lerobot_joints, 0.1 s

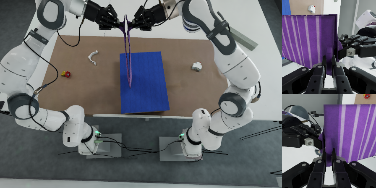R joints 103 -17 -61 -85 46 111 26, 393 53 643, -19 92 -35, 2 -35 -94, 12. L joints -90 -35 43 -91 -19 105 -45, 390 104 645, -1 -85 -53, 6 -53 85, 12. Camera -197 -1 1182, 40 0 -92, 2 -100 1
{"right_j1.pos": 102.7, "right_j2.pos": -17.4, "right_j3.pos": -60.5, "right_j4.pos": -85.1, "right_j5.pos": 46.5, "right_j6.pos": 110.7, "right_j7.pos": 26.1, "right_grip.pos": 13, "left_j1.pos": -89.9, "left_j2.pos": -34.9, "left_j3.pos": 42.5, "left_j4.pos": -91.0, "left_j5.pos": -19.1, "left_j6.pos": 105.5, "left_j7.pos": -45.3, "left_grip.pos": 13}

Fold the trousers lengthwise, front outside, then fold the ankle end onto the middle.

{"right_j1.pos": 102.9, "right_j2.pos": -16.7, "right_j3.pos": -60.8, "right_j4.pos": -83.4, "right_j5.pos": 46.7, "right_j6.pos": 109.8, "right_j7.pos": 26.3, "right_grip.pos": 0, "left_j1.pos": -90.1, "left_j2.pos": -36.6, "left_j3.pos": 42.1, "left_j4.pos": -91.6, "left_j5.pos": -19.4, "left_j6.pos": 105.9, "left_j7.pos": -44.6, "left_grip.pos": 0}
